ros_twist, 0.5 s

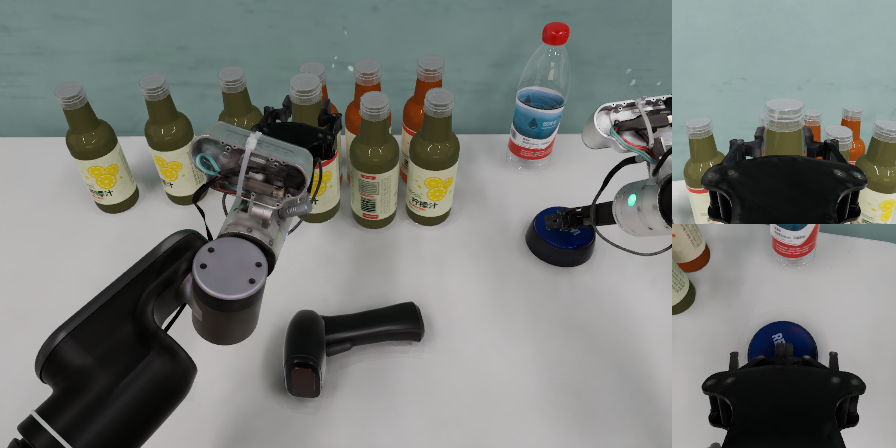R 586 -276 59, 64 7 -77, 11 -99 0, 0. L 633 53 214, 96 -26 1, -26 -96 0, 36. Camera 110 25 588, 68 0 -73, -4 -100 -4

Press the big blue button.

right_twist: {linear: {x: -0.001, y: 0.000, z: -0.001}, angular: {x: 0.00, y: 0.00, z: 0.00}}
right_gripper: {position: 0.000}
left_twist: {linear: {x: 0.042, y: -0.007, z: -0.049}, angular: {x: 0.00, y: 0.00, z: 0.00}}
left_gripper: {position: 0.000}
